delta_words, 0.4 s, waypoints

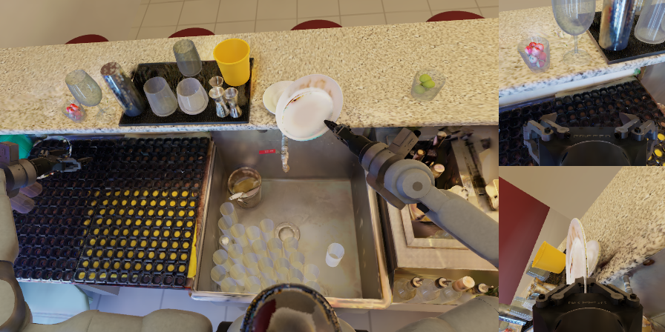R 128 740 561, -45 33 83, 58 82 -2, 4. L -652 816 563, 25 67 70, 94 1 -34, 101. Camera 1088, -10 86 50, 99 12 0

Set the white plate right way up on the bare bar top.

R right 112 down 46 away 89 tipnear 5 cw 13 tipleft 21 close 4 L left 38 up 33 away 71 tipaway 20 ccw 19 tipright 4 open 1
